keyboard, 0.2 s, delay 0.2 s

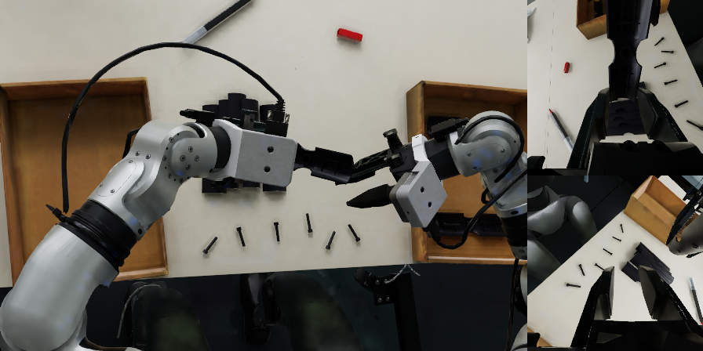R 264 734 86, -74 62 -28, -58 -37 72, 28. L 167 728 129, 76 65 11, -11 28 -95, 32. Camera 847, 21 97 13, 98 -21 0

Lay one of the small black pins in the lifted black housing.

R> d4 f22 s14 i1 q7 l10 x7 L> a12 f5 s4 k4 q5 j15 x11
